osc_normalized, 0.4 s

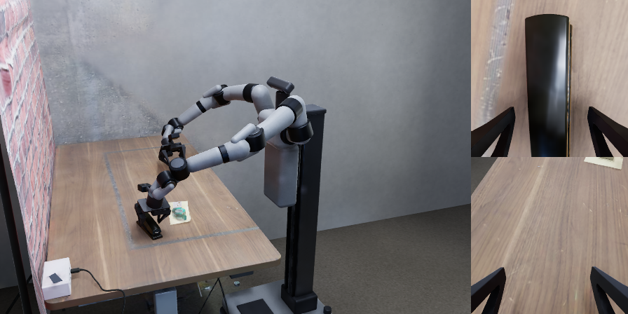R 424 -287 68, -13 81 -58, 99 17 1, 77. L 658 185 38, 16 -31 -94, -98 -20 -10, 68. Base. Camera 930 1644 819, -36 -87 -34, -92 38 0

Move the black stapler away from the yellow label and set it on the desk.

[0.000, 0.000, 0.000, 0.000, 0.000, 0.000, -0.75, 0.012, -0.035, -0.095, 0.000, 0.005, 0.000, -0.53, 0.000, 0.000, 0.000]
